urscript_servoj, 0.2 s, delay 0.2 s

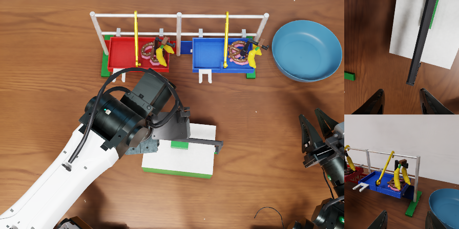R joints -31 31 12 16 -54 -2, 259 -253 237, 93 37 -4, 37 -93 0, 34. L joints -37 79 75 -70 -5 50, 242 95 203, 28 -7 -96, -96 -8 -27, 33. Camera 28 32 901, 33 1 -94, 1 -100 -1
servoj([-0.5338, 0.5366, 0.2009, 0.2853, -0.9412, -0.0412]) # right
rq_move(160) # right
servoj([-0.6405, 1.3863, 1.3013, -1.2248, -0.0926, 0.8663]) # left
rq_move(162) # left

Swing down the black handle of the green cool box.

servoj([-0.7204, 1.4201, 1.3359, -1.2675, -0.1314, 0.9187]) # left
rq_move(160) # left
